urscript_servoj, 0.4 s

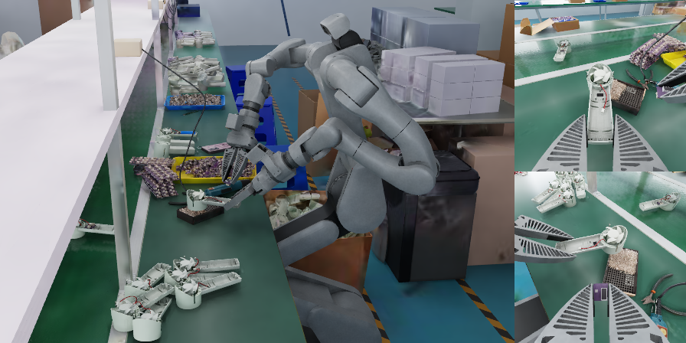R joints -116 -88 38 -153 94 -52 -14, 165 -93 114, 33 47 -82, 80 -59 -1, 24. L joints 119 18 27 -169 5 68 7, 167 43 87, 70 -30 -65, -39 -92 1, 46. Base. Camera 256 1779 822, -9 -93 -34, -100 10 0
servoj([-2.0331, -1.5402, 0.6666, -2.6726, 1.6401, -0.8995, -0.2407]) # right
rq_move(205) # right
servoj([2.0725, 0.3076, 0.4702, -2.9410, 0.0879, 1.1830, 0.1249]) # left
rq_move(157) # left
set_base([0.000, 0.000, 0.0000])

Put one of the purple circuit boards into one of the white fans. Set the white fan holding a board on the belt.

servoj([-1.3194, -1.4419, 0.0226, -2.6965, 1.7621, -1.0503, -0.3514]) # right
rq_move(255) # right
servoj([2.0319, 0.3279, 0.4736, -2.9388, 0.0781, 1.2079, 0.0967]) # left
rq_move(254) # left
set_base([0.000, 0.000, -0.0005])
